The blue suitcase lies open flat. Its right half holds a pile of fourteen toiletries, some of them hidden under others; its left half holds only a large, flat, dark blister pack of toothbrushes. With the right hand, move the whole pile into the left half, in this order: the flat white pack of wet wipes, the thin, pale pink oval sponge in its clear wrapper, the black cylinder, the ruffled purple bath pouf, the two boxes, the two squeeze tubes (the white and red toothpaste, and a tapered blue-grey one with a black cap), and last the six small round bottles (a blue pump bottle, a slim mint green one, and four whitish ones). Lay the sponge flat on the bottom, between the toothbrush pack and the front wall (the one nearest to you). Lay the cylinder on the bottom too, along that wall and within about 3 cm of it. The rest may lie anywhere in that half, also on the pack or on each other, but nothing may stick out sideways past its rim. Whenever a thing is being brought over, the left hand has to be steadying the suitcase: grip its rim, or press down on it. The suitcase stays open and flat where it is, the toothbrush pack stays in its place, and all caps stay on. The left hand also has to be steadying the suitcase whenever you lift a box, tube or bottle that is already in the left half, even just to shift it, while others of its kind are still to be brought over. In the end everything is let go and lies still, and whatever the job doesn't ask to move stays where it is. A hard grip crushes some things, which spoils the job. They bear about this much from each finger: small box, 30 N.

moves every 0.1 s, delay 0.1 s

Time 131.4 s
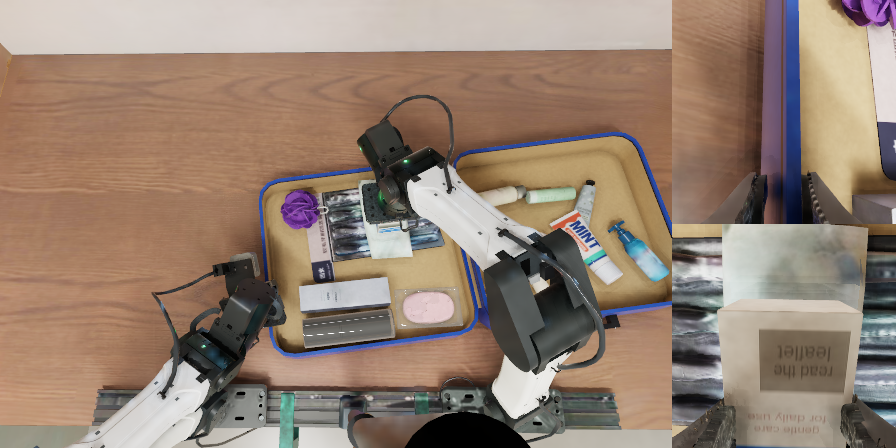C570 R519711332493598518599504513038 L464720298517575564594469512014

R506516502500501495500
R506515503500501495500
R506514503500501495500
R507513501500501495500
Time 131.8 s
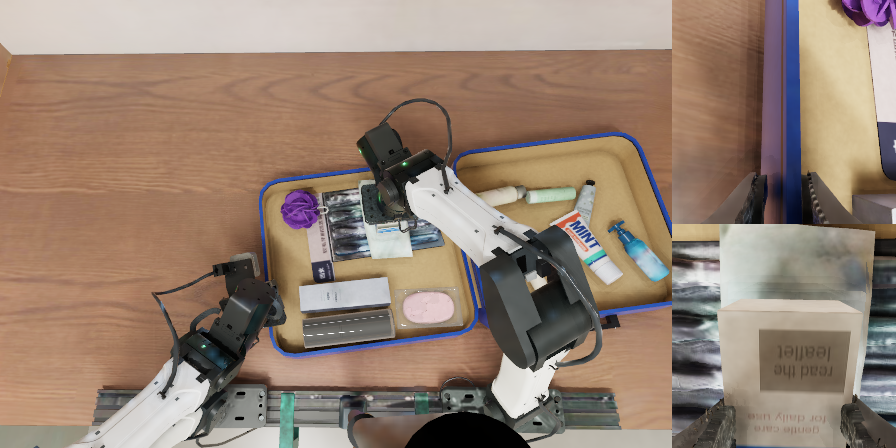C570 R518713332493598519599504513038 L464720298517575564594469512014

R507511501500501495500
R507509501500501495500
R507508501500501495500
R507508501500501495500
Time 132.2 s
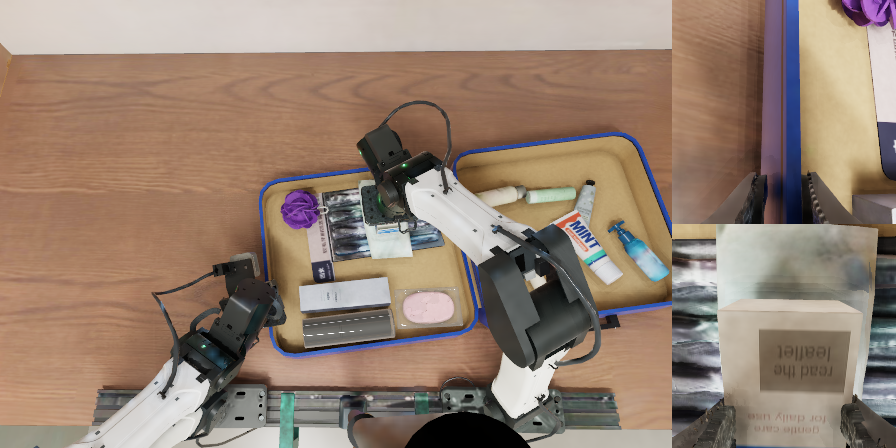C570 R519714332494598519599504513038 L464720298517575564594469512014

R505508501500501495500
R504505501500501497500
R502502501
hold
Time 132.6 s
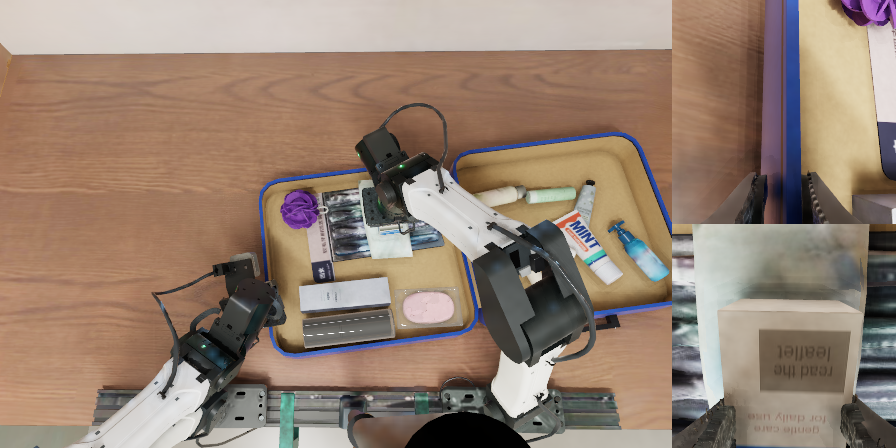C570 R520716332497598519599500512038 L464720298517575564594469512014

hold
hold
hold
R500500500500500500515
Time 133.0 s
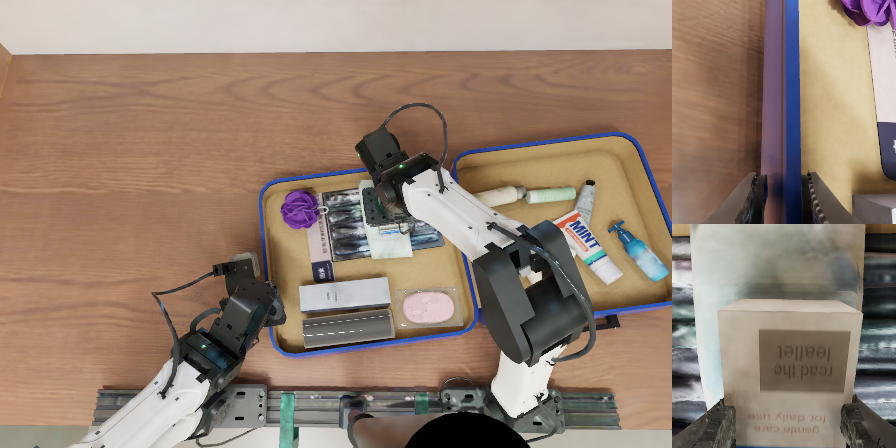C570 R520716332498598519599500512038 L464720298517575564594469512014

R500500500499500500515
R500500500499500500509
hold
hold
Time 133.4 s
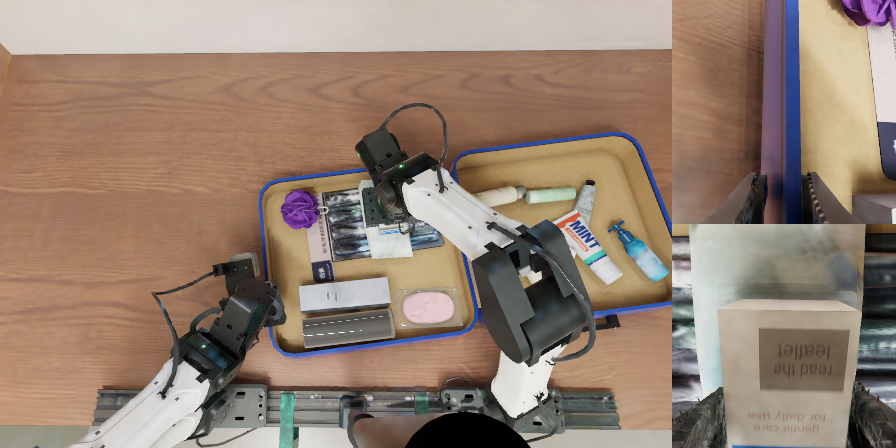C570 R520716332498598519599500512053 L464720298517575564594469512014

hold
R498491503501500501500
R496484507503500502500
R496471510505499503500
R497458513506499504500
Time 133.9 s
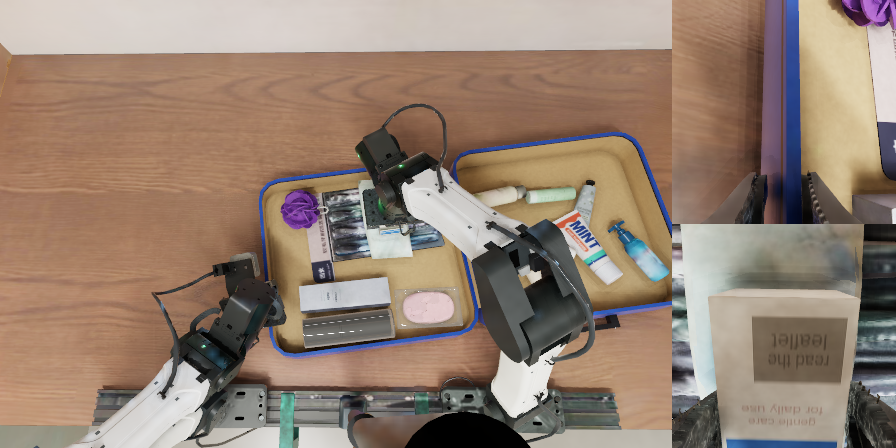C570 R521715332499599517599499512053 L464720298517575564594469512014

R510457508506498503508
R522457504506496502508
R533460500505495502500
R524470499504495502500
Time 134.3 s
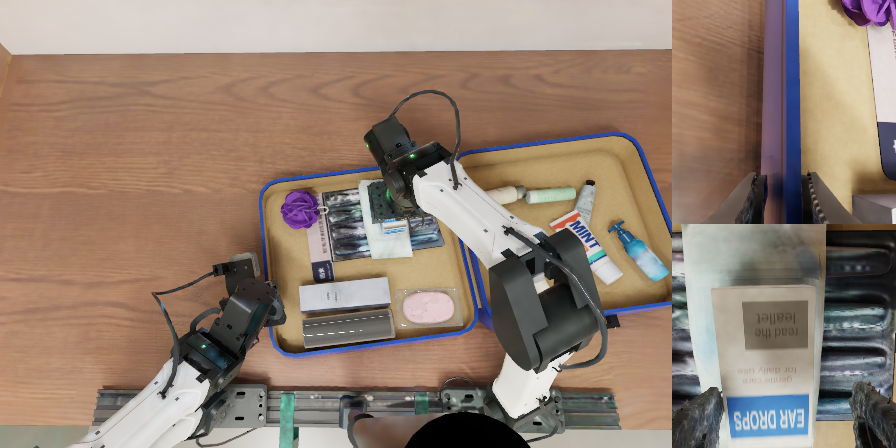C570 R527706332499598518599498512061 L464720298517575564594469512014

R526482492502494501500
R531490487500493500500
R540491484499493500500
R530489488500493501500
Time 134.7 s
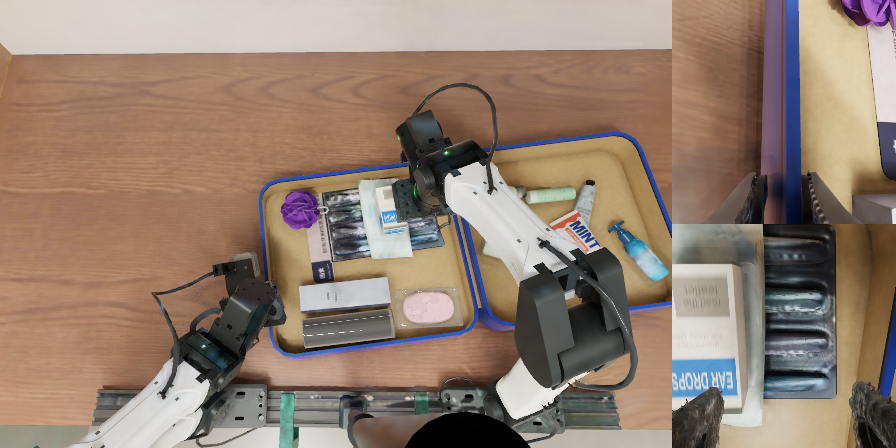C570 R538704330501599517599496515061 L464720298517575564594469512014

R529489489501492502500
R531491489501491503500
R538492488502491503500
R539491489502490503500
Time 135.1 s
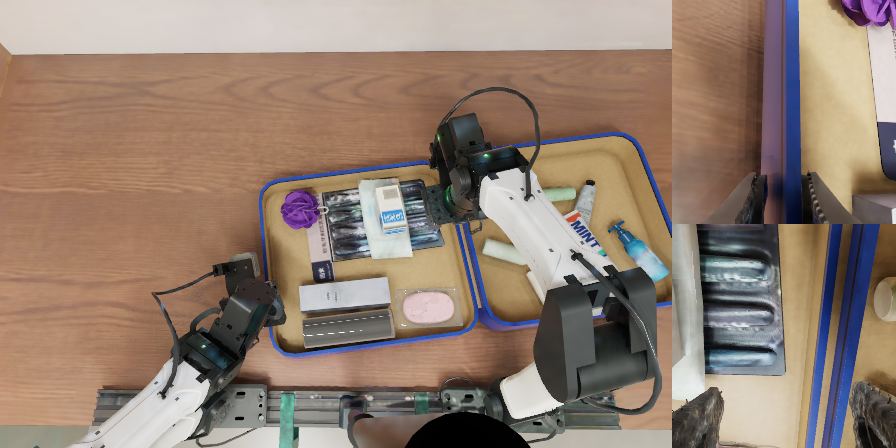C570 R551703326501599515598497518061 L464720298517575564594469512014

R537491490503489503500
R537491491503488502500
R524492492503490502500
R524493492503489502500
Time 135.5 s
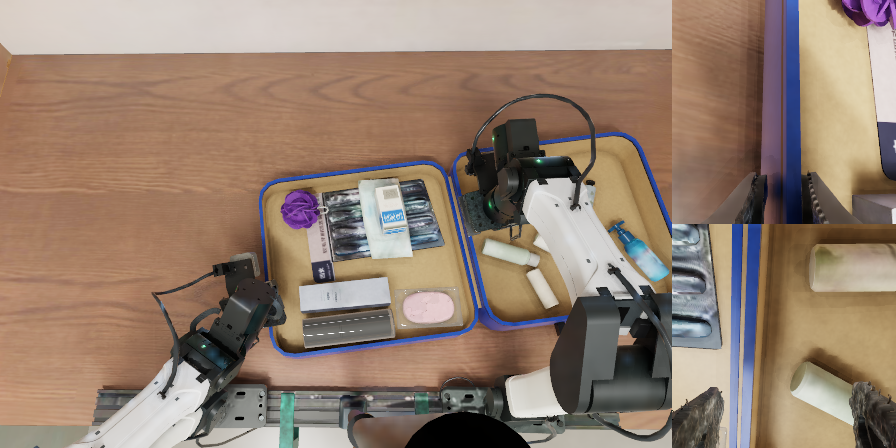C570 R565703324500599515597497522061 L464720298517575564594469512014

R528493490503490503500
R536493489502490502500
R525493491503491502500
R523493492503490502500
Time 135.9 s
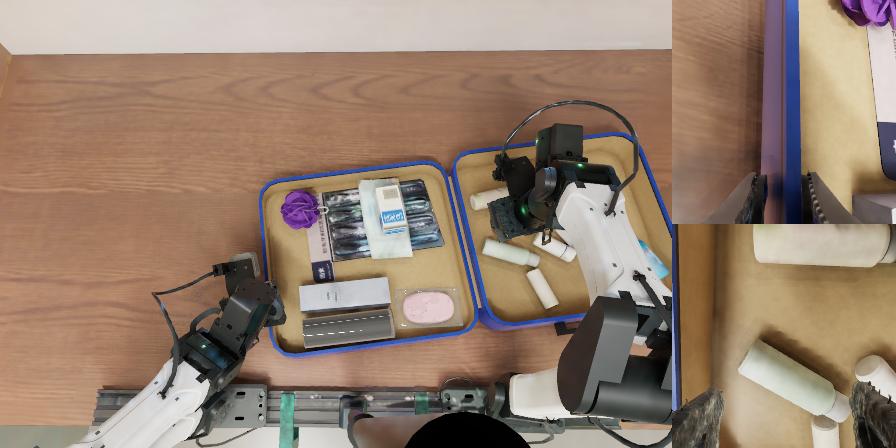C570 R576703321498599514596498527061 L464720298517575564594469512014

R527493491503489503500
R535493490503490502500
R524492494504490502500
R524493496504490502500
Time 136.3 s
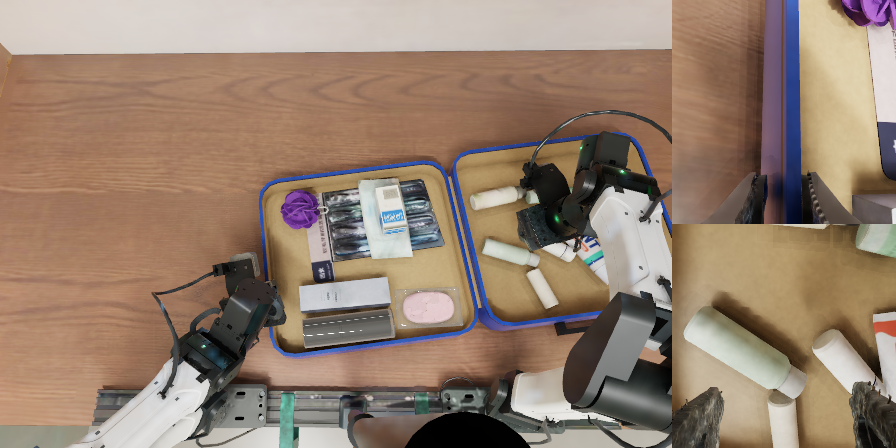C570 R588703318497599514595499531061 L464720298517575564594469512014

R528493496504490502500
R537493496504490502500
R527493501504490501500
R527494502504490501500
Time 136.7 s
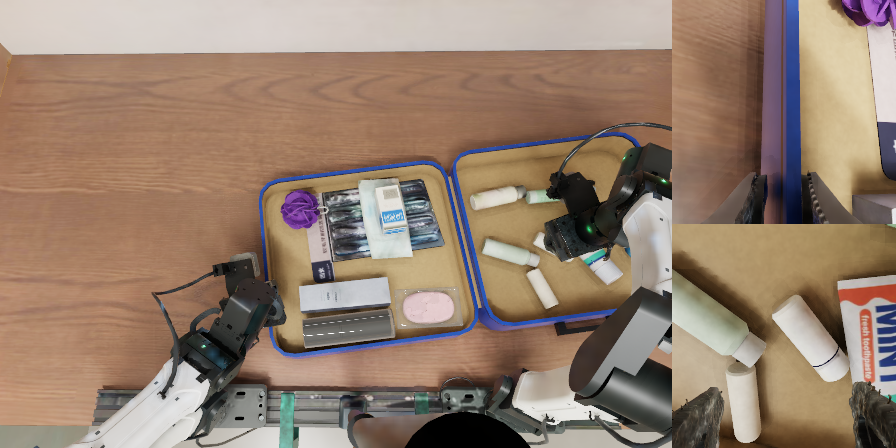C570 R599703314495599513594500535061 L464720298517575564594469512014

R530494501504490502500
R534495500504491502500
R528495501505491501500
R521495503505491501500
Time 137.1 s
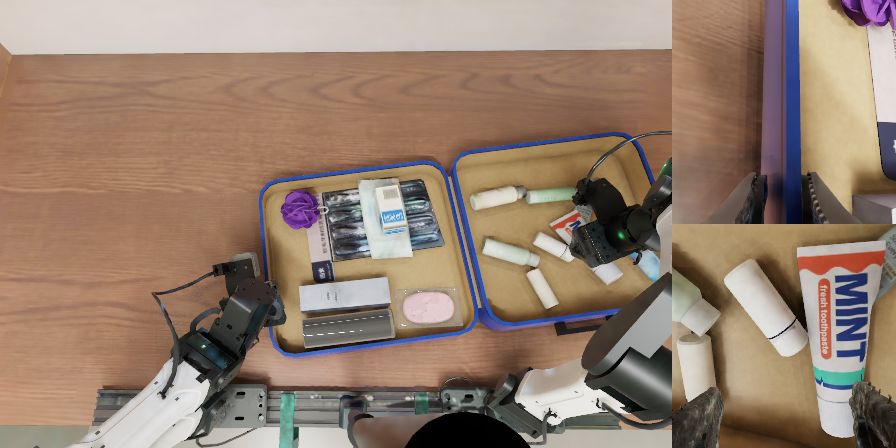C570 R609704311494599512592501540061 L464720298517575564594469512014

R518494504505492501500
R517495504504493501500
R515495504504494501500
R512495504504495501500
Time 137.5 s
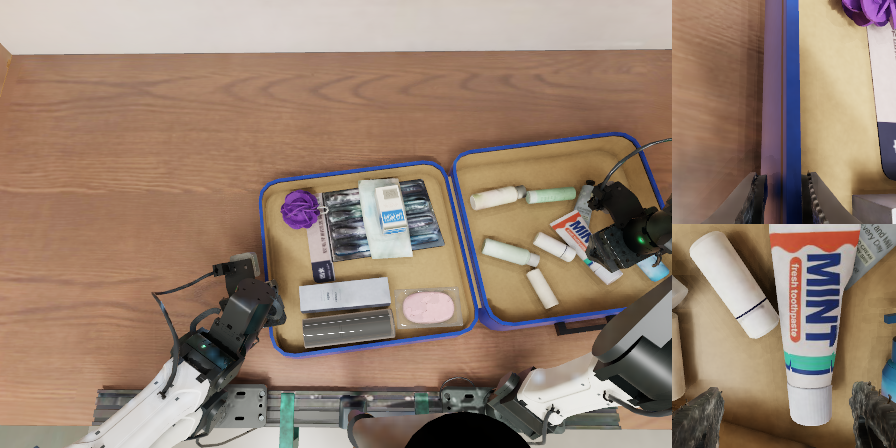C570 R615705311493599512590501544061 L464720298517575564594469512014

R508494505505496501500
R507493505505497501500
R508493505504497502500
R509494504504497502500
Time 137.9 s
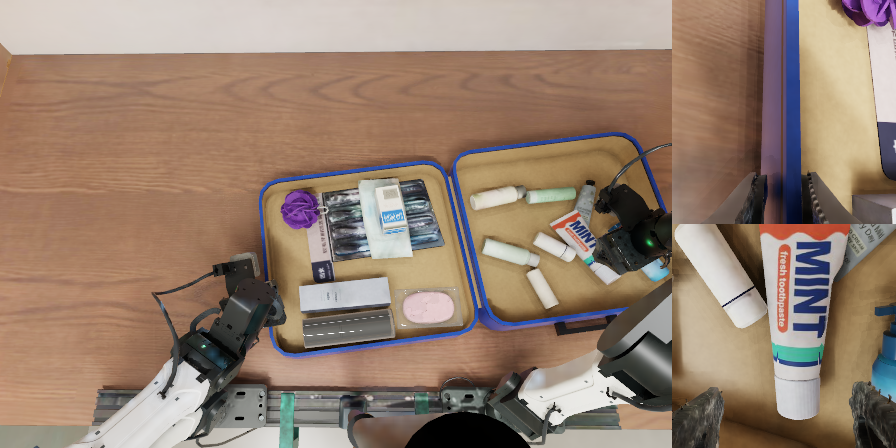C570 R617705310493599512589501546061 L464720298517575564594469512014

R510495504504497501500
R506495505504497501500
R504494506504497501500
R502493506504498501500
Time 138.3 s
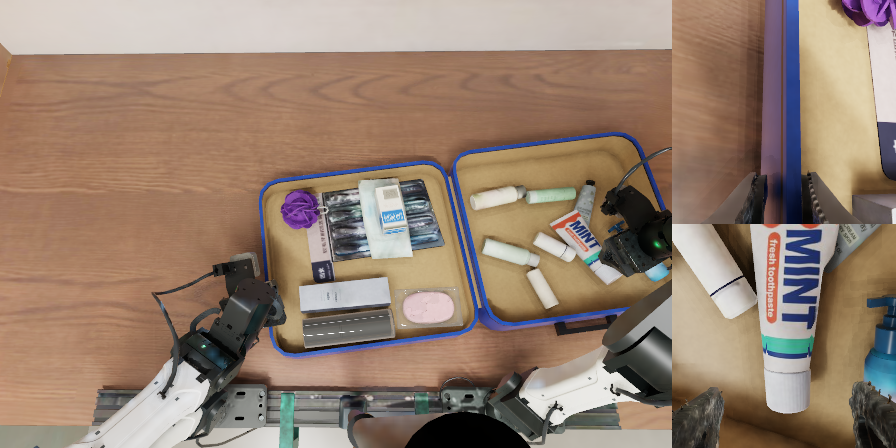C570 R619706310492599512588501547061 L464720298517575564594469512014

R502493506504499501500
R502493506505499501500
R502493506505499501500
R501494505504499501500
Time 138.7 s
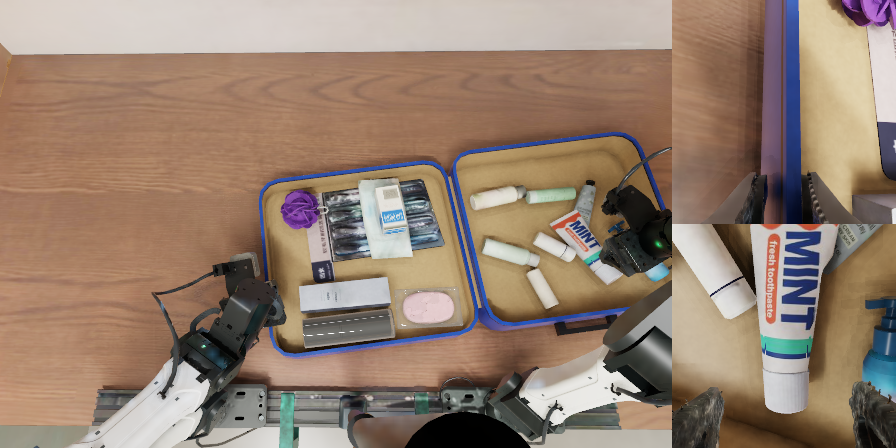C570 R619705310491599513588501548061 L464720298517575564594469512014

R500495504
R500497502
hold
hold
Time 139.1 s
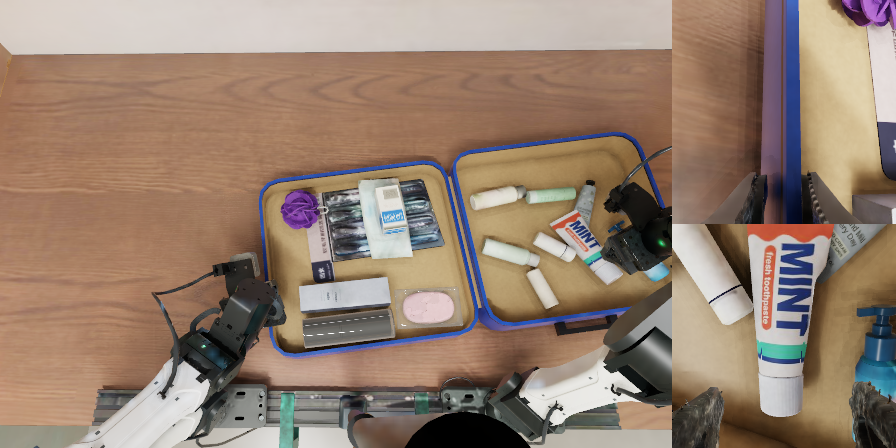C570 R620704311490598516588501548061 L464720298517575564594469512014

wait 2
R498511495498501501500
R496522489497503502500
R495534487496504502500
R493540485496504503500
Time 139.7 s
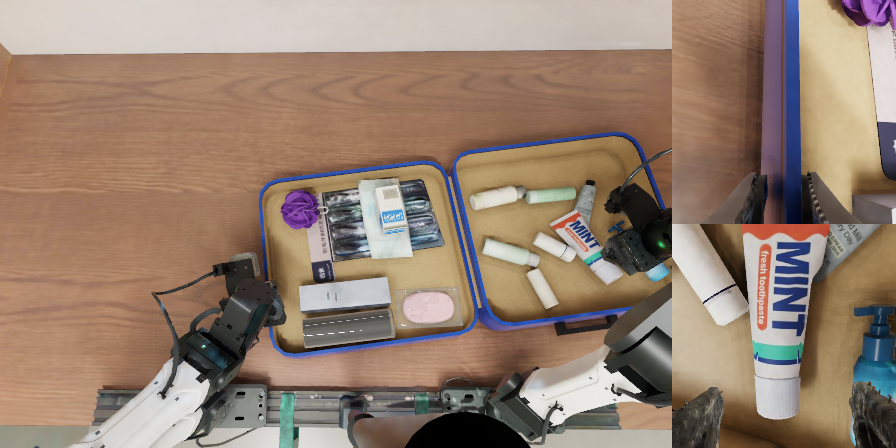C570 R620707310491598516588500547061 L464720298517575564594469512014

R493536487496503503500
R494534489495503503500
R495530492496502503500
R495528493497502502500
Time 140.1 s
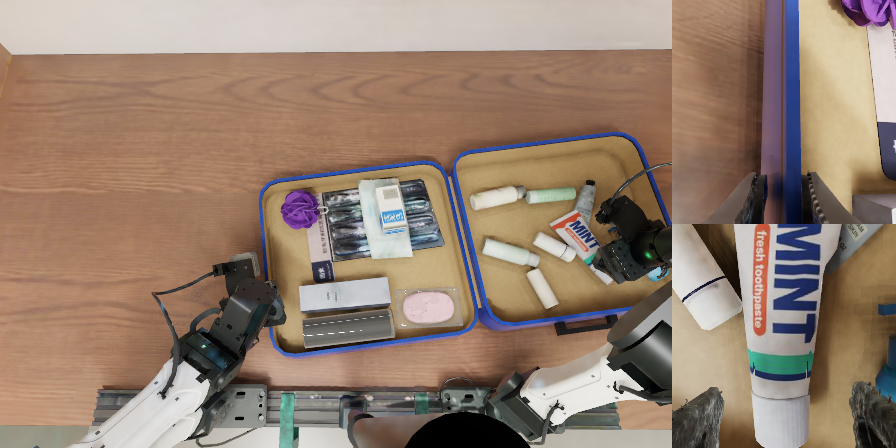C570 R620715310492598517589500546061 L464720298517575564594469512014

R494522492496502502500
R494520492496502503500
R494520493497502502500
R495522493497502502500
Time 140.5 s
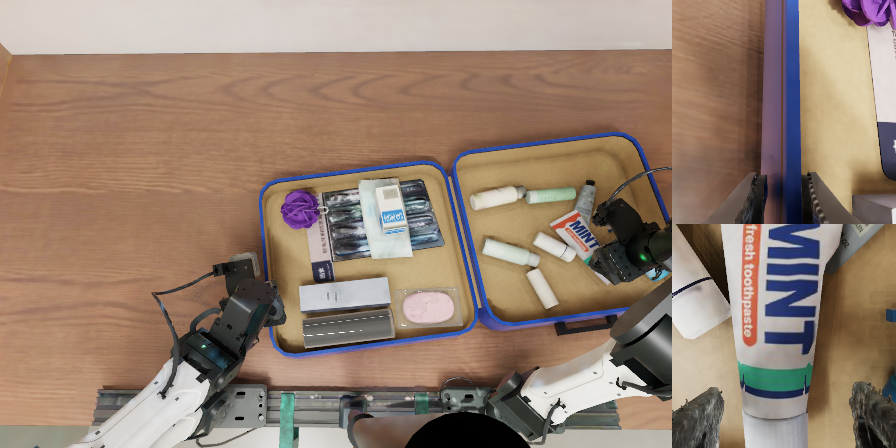C570 R621718310493598518589498546061 L464720298517575564594469512014

R493520491496502503500
R494519492496502503500
R495519493497502502500
R495518493497502502500
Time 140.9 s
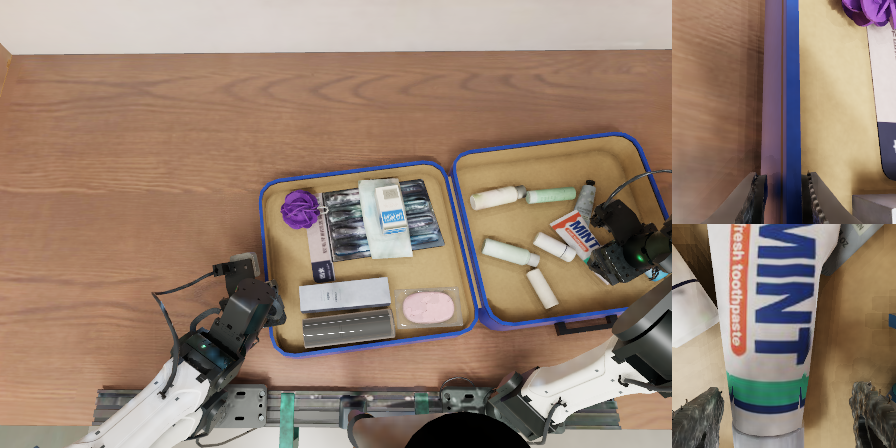C570 R622720311493598518589497546061 L464720298517575564594469512014

R493516491496502502500
R492515491496502503500
R492514491496502503500
R493513491496502502500
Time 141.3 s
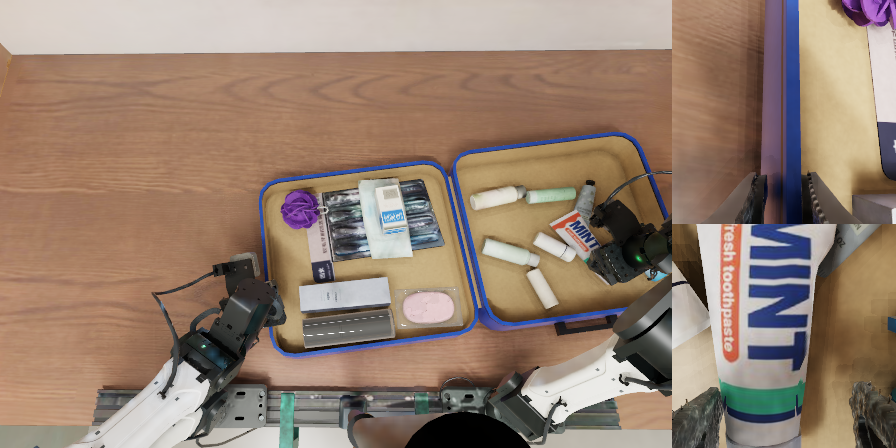C570 R622721311493598518589497546061 L464720298517575564594469512014

R493513491496502502494
R494511493497501502494
R497506496498501501489
R499503498499500500489
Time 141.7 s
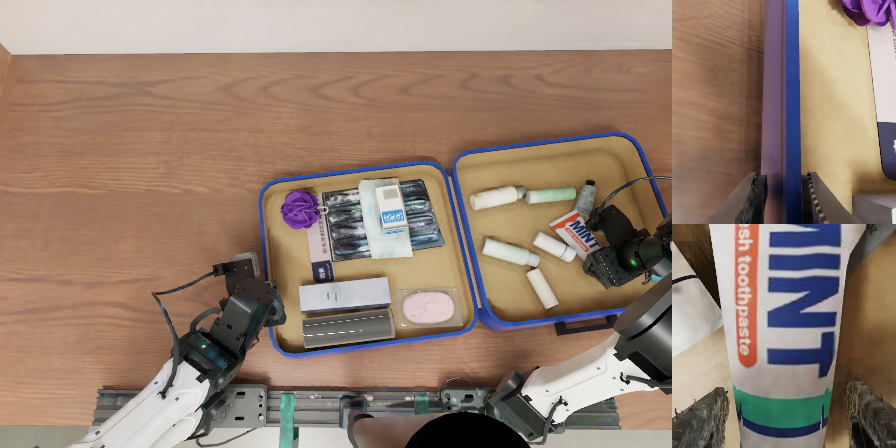C570 R620724309491598516589501545051 L464720298517575564594469512014

R500501499499500499489
R501500499499500499489
R501500499500500500489
R500500499500500500489
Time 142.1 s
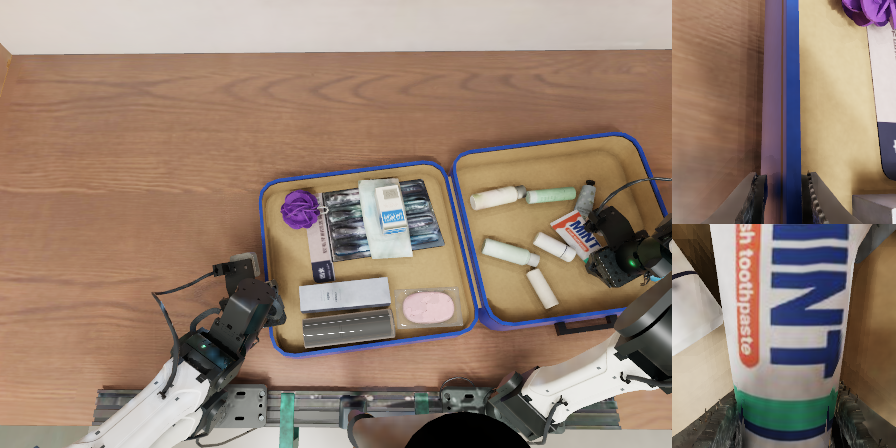C570 R620724309491598516590501544038 L464720298517575564594469512014

R500500500500499500489
R500500500500499500494
R500500500500499500494
R500500500500500500494
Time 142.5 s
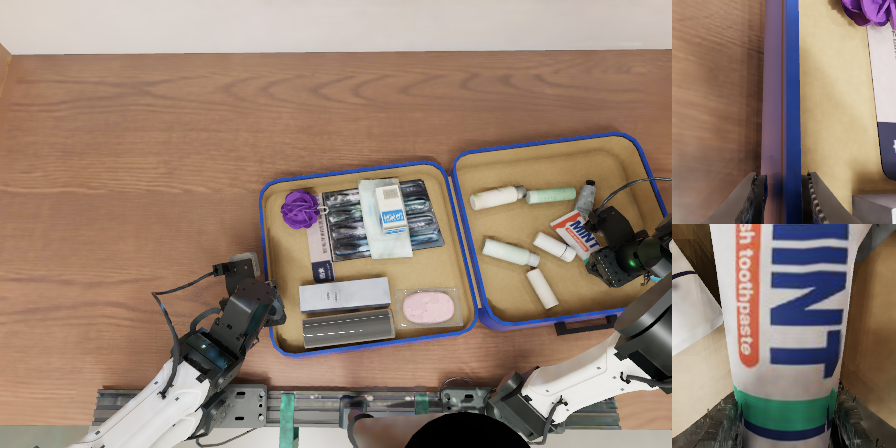C570 R620724309491598516590501544037 L464720298517575564594469512014

R500500500500500500504
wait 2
R502493502501500499500
R504487504502500498500
R506475506503500497500
R509463510504500496500
R514443515507500493500
R521424522511500490500
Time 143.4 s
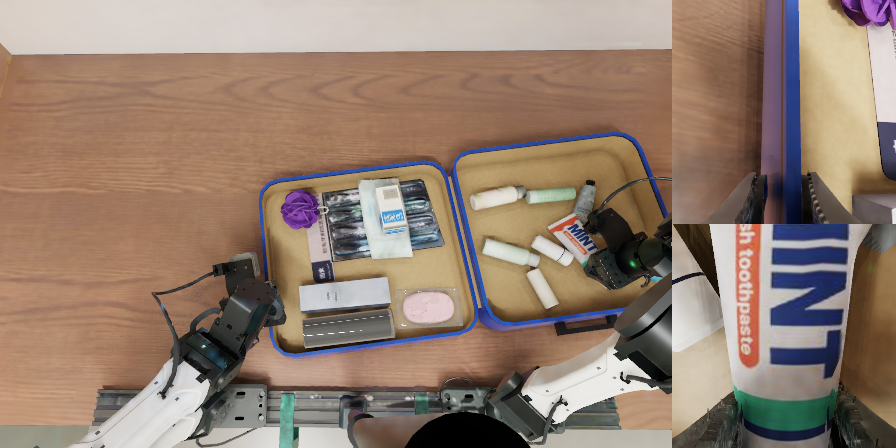C570 R618721307488599511589506544037 L464720298517575564594469512014

R520435522512500489500
R502448518509501493500
R481461510504502498500
R470461509502503500500
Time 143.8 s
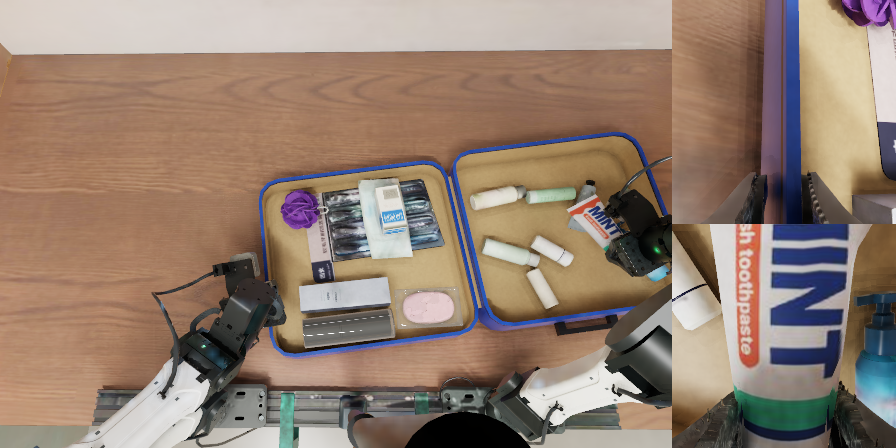C570 R619708309491599514590502544037 L464720298517575564594469512014

R479463512505503498500
R477469512505505498500
R471476510504507499500
R460479509502507500500
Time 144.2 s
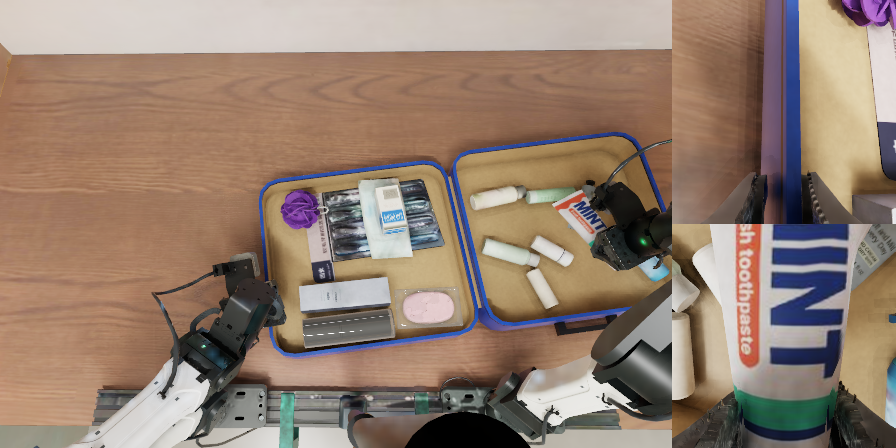C570 R610702312491599514591502542037 L464720298517575564594469512014

R466483505502506501500
R467487506502507500500
R464489508503508500500
R458488510503508500500
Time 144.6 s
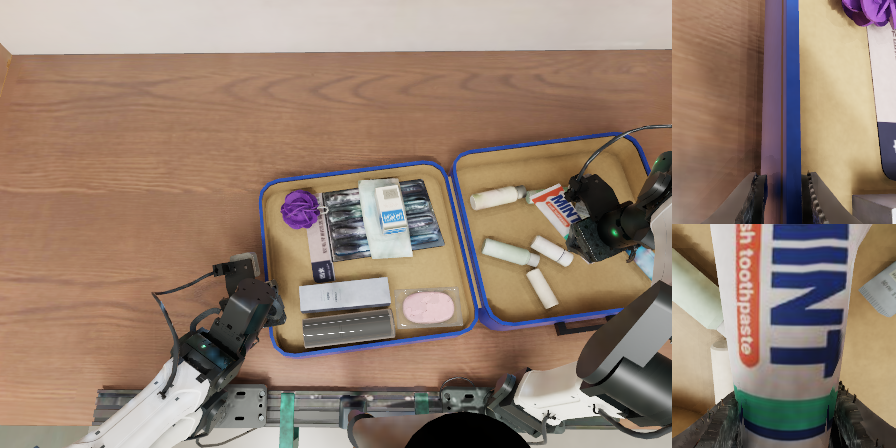C570 R597701313490599512592505539037 L464720298517575564594469512014

R458487513505509499500
R459487515505510498500
R459488514505511499500
R460489513505511499500
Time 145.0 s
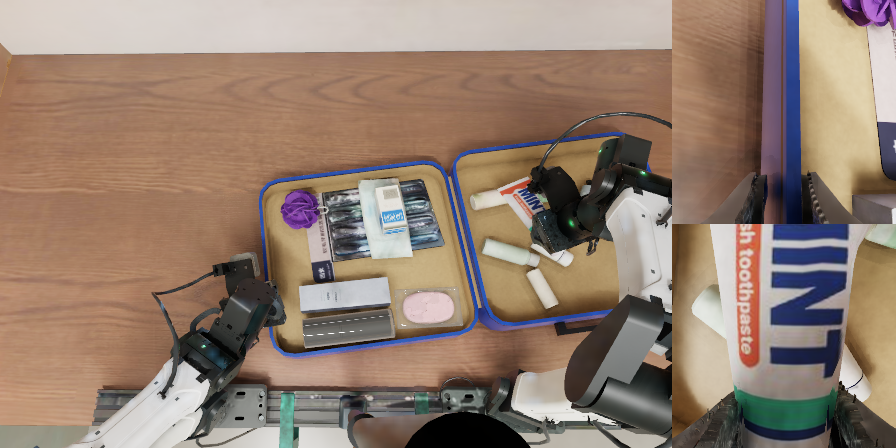C570 R583701317491599513593504536037 L464720298517575564594469512014

R460489513505512499500
R459488513505512500500
R473488509505510500500
R474488509505510500500
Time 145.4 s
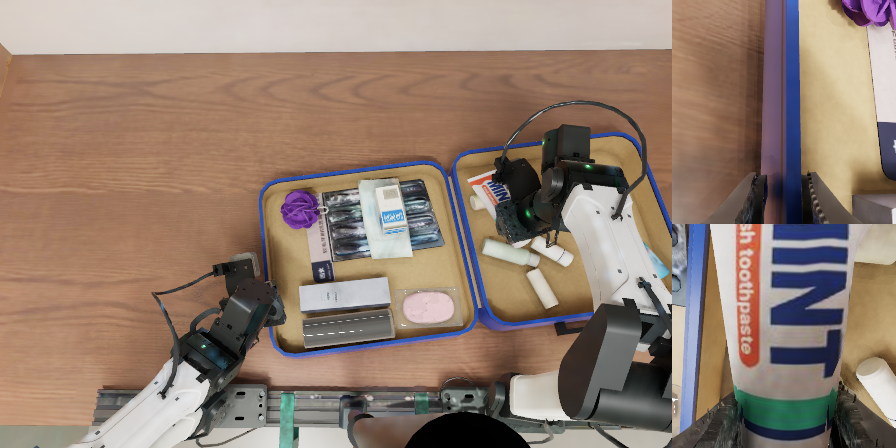C570 R569701320493599514595503530037 L464720298517575564594469512014

R469488512505509500500
R460488514505509500500
R471488513505508500500
R472490516505509500500
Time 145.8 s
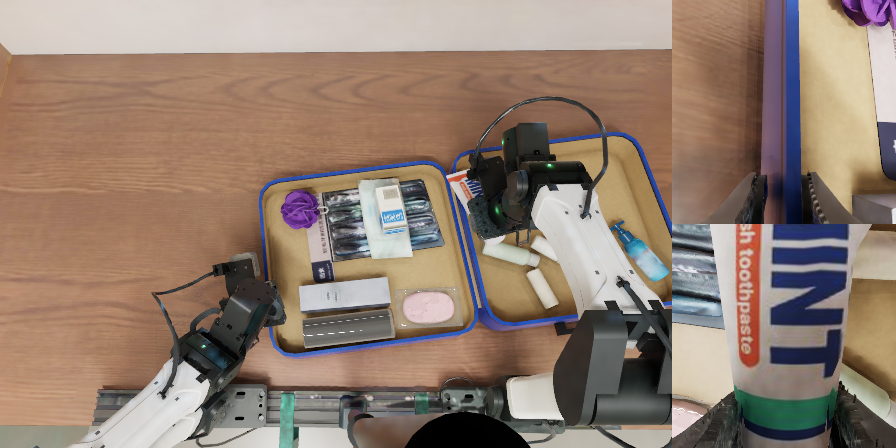C570 R558701321494599514597503525037 L464720298517575564594469512014

R469492520505509500500
R460493522506509500500
R462501520505509500500
R467510517504509499500
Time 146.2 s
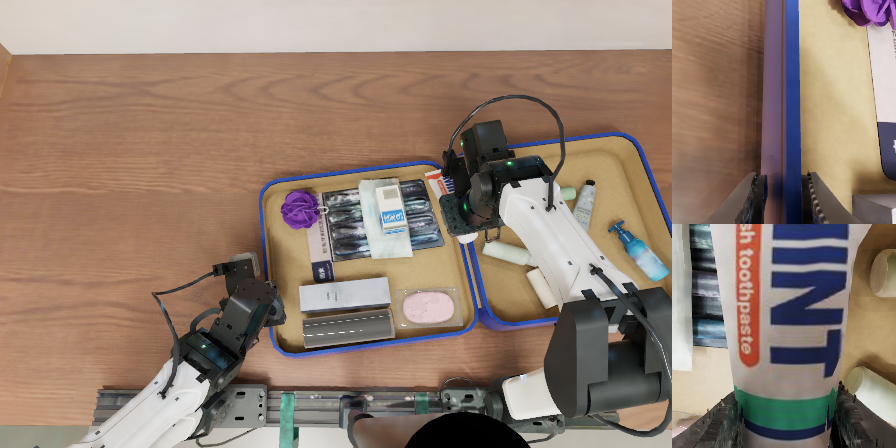C570 R547704324495599514598502520037 L464720298517575564594469512014

R475512514503509499500
R485514512504507499500
R493514511505506499500
R499515506503504499500
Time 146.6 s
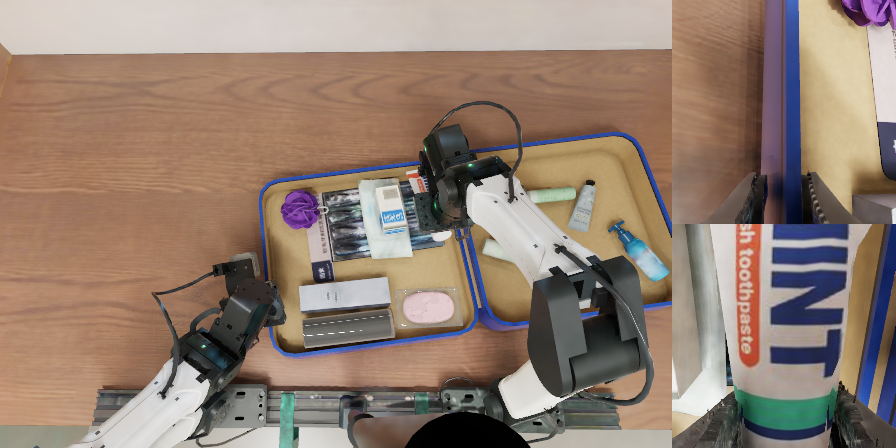C570 R541710328497599517599501514037 L464720298517575564594469512014

R500517501
R498514503502501499500
R498510505503501500500
R498505503
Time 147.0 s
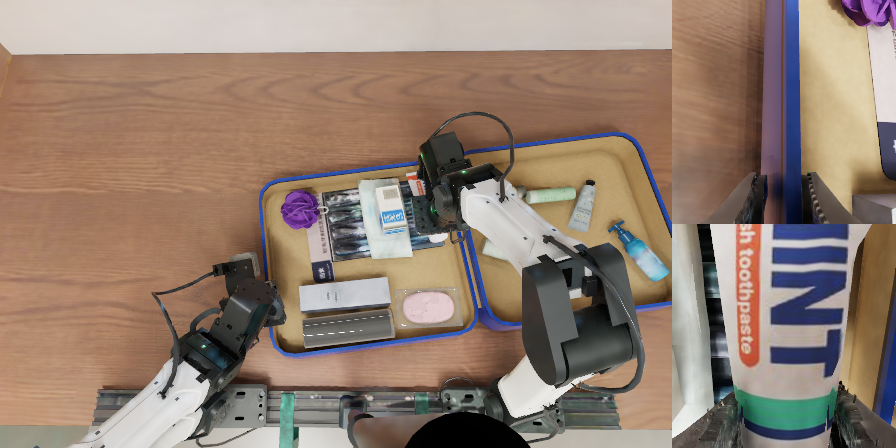C570 R541717328497599517599500513037 L464720298517575564594469512014

R498504502
R498505503
R497506504503500500500
R498504503
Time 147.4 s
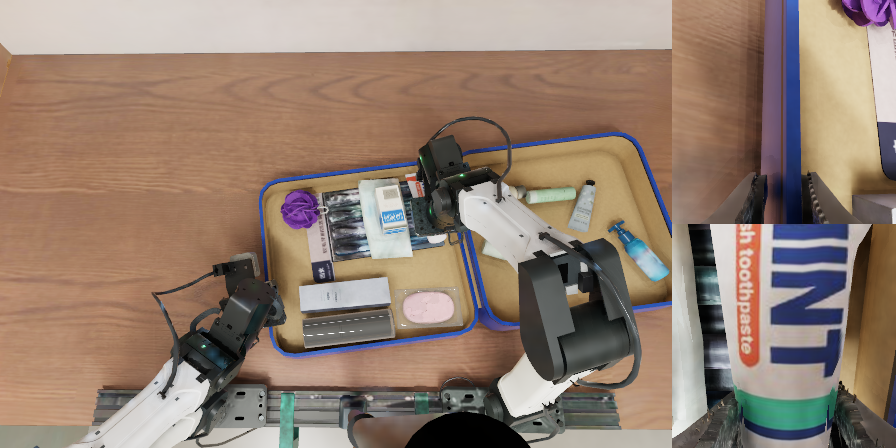C570 R541719328497598518599501513037 L464720298517575564594469512014

R498503503
R497502505
R497501505
R498500504
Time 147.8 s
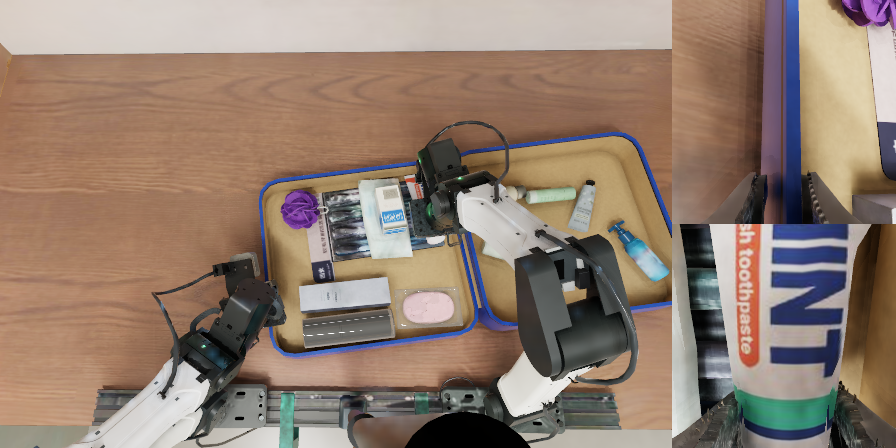C570 R541721328497598518599501513037 L464720298517575564594469512014

R498497504503500500500
R498497504503500500500
R498496504503500500500
R498495504
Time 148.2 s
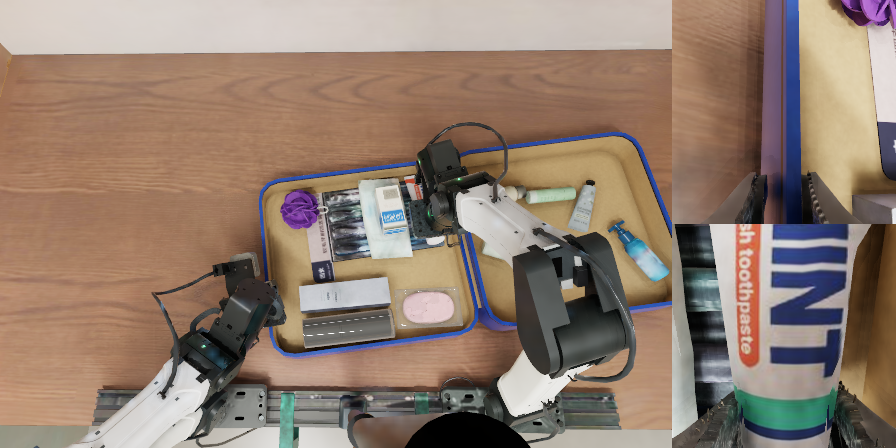C570 R541722328497598518599501513037 L464720298517575564594469512014

R498496504
R499496503
R499496503
R500496502
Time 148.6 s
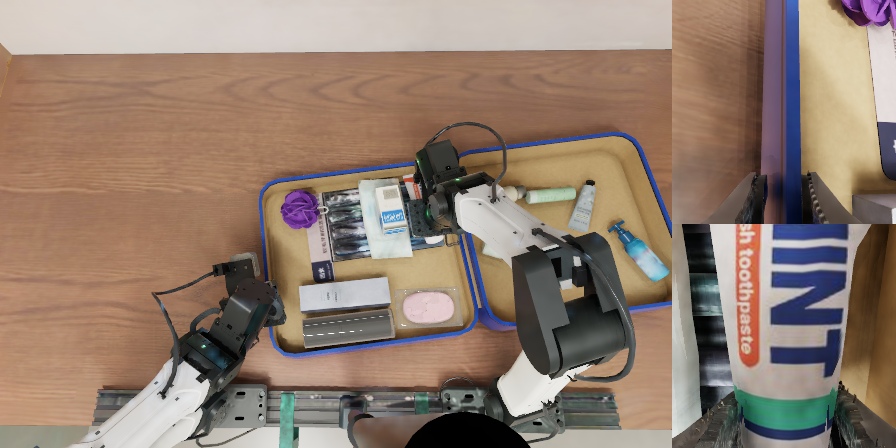C570 R541721329497598519599500513037 L464720298517575564594469512014

R500496502
R500496502
R500496502
R500497502
R500497502
R500497502
R500497502
R500497502
R500497502
R501498501
R501498501
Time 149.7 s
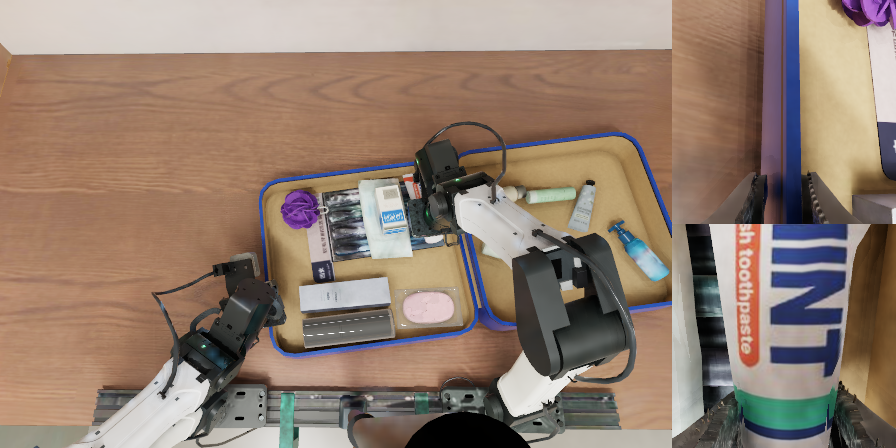C570 R540721329497598520599500513037 L464720298517575564594469512014

hold
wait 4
R500500500500500500514
R500500500500500500512
R500501500500500500506
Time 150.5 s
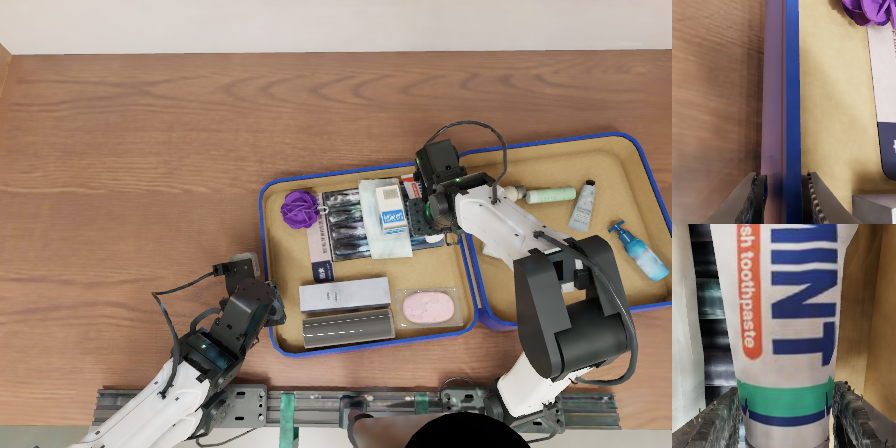C570 R541720330498598522599500513049 L464720298517575564594469512014

R499504498
R498505497
R499505497
R498498500499500501500
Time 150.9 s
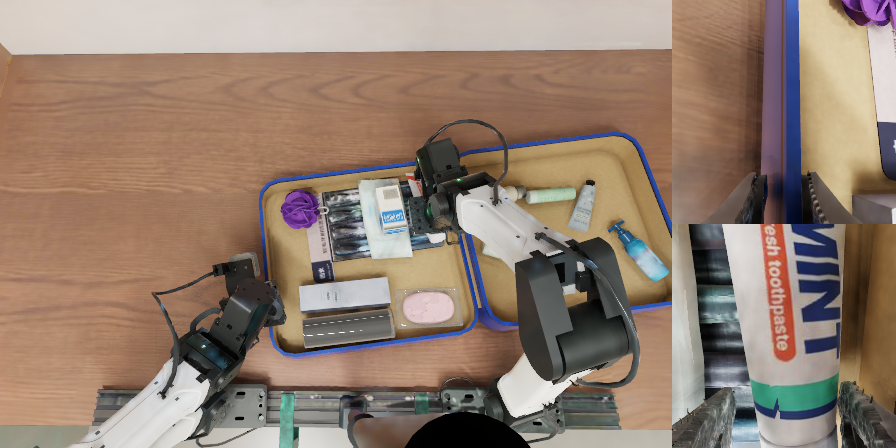C570 R541719330498597522599499512049 L464720298517575564594469512014

R497491503501500501500
R496479506
R495467509504500502500
R503452516507501503500
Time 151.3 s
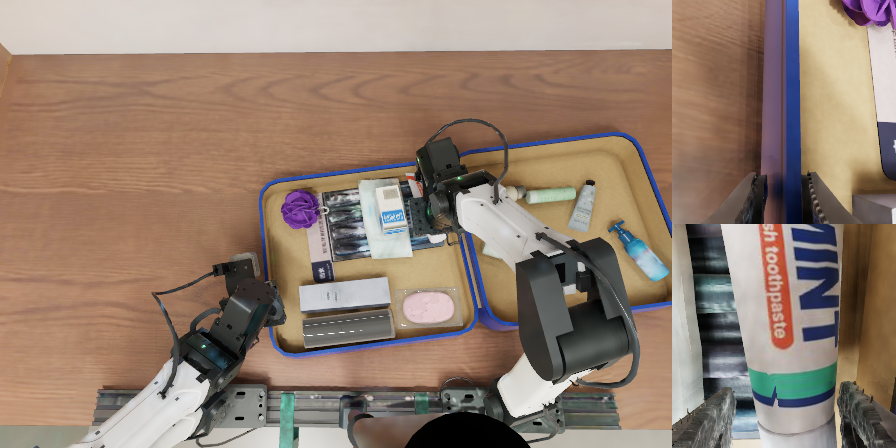C570 R541717329499598520599499512049 L464720298517575564594469512014

R512443518507503503500
R525456514504505502500
R535472510501506501500
R540485502498506500500
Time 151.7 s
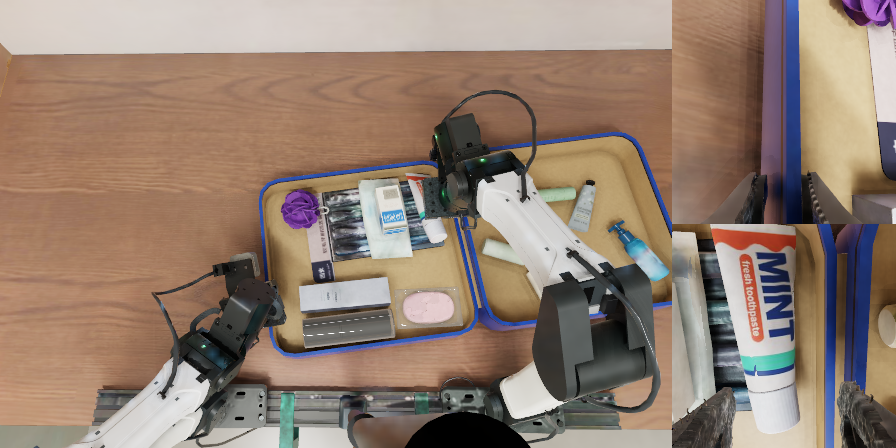C570 R549704333500597524600499505049 L464720298517575564594469512014

R527490502498503500500
R526490505500502500500
R530490507501503501500
R539492507500505501500
